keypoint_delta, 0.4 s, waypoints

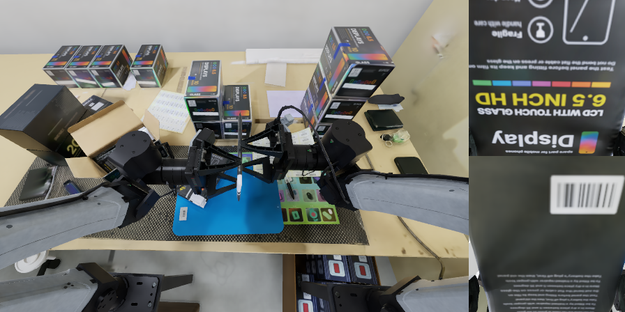R 18 349 211, -100 -3 3, -3 100 1, 98. L -9 352 172, 100 1 -3, 2 -100 2, 92. Camera 560, -2 85 52, 100 2 0

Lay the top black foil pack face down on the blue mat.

R489501501499496504499505500 L500500500500509501500489502
